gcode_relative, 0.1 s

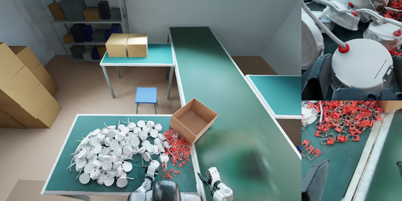R 177 -262 146, 71 34 -62, 41 -91 -3, 76. L 233 52 39, 88 -33 -35, -34 -94 2, 64. Camera -41 54 1085, 65 4 -76, 4 -100 -1

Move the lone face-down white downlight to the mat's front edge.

T1 G91 G1 X2.4 Y3.7 Z-4.0 A0.2 B0.3 C0.7 S75.1
T2 G91 G1 X-5.0 Y3.1 Z0.8 A-0.2 B0.0 C-0.8 S50.4
